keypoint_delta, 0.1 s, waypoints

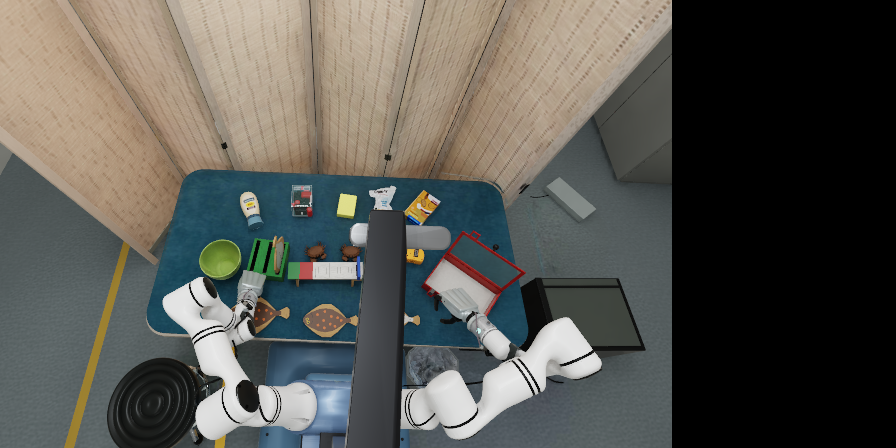R 356 1160 260, -54 81 -24, -26 10 96, 28, tips -31 80 135, -35 122 134, -30 80 72, -46 84 67, -64 89 60. L -269 1268 345, 16 95 -26, 4 25 97, 52, tips 35 68 137, 39 135 135, 32 81 71, 49 85 65, 65 90 57. Camera 1297, 1 89 45, 100 -2 0

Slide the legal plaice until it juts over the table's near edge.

R500499500502501496499502507t500501500i500499500m500500500 L498505499501503508501498493t500500500i500499500m500500500
